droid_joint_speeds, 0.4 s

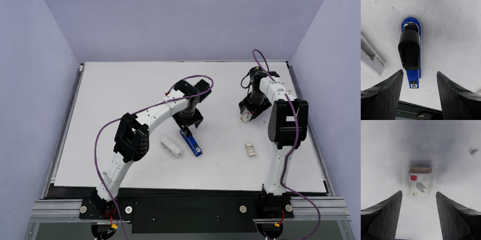R joints 0 124 99 -61 6 51, 412 -296 33, 8 -11 -99, -77 -64 1, 54. L joints -44 133 124 -77 -7 -75, 320 -22 79, 14 5 -99, 52 -86 3, 50. Camera -157 10 951, 51 1 -86, -1 -100 -1

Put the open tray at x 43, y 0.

[-0.29, -0.47, -0.18, 0.36, 0.02, -0.96, 0.42, -0.17, 0.14, 0.26, 0.23, 0.14, 0.68, 0.39]
